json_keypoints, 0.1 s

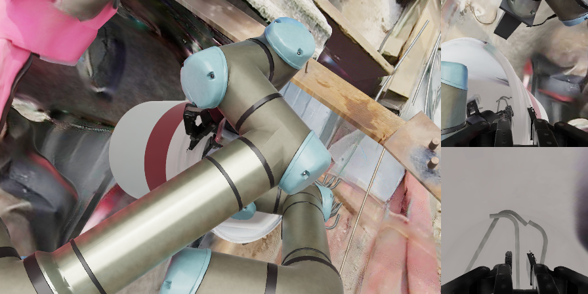R 466 300 69, -34 64 -69, -58 44 69, 21. L 466 193 380, -37 30 -88, -27 87 41, 21. Camera 189 -23 1242, 32 19 -93, 52 -85 0
{"right": {"points": [506.7, 223.5, 151.7, 477.4, 290.9, 54.7, 454.1, 308.8, 82.7]}, "left": {"points": [509.8, 156.3, 485.4, 460.2, 210.6, 388.4, 471.1, 174.6, 371.5]}}

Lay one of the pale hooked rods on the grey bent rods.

{"right": {"points": [506.4, 226.3, 149.5, 476.9, 294.0, 52.8, 453.8, 311.7, 80.5]}, "left": {"points": [509.7, 156.4, 485.3, 462.7, 201.5, 384.0, 468.1, 183.8, 375.7]}}
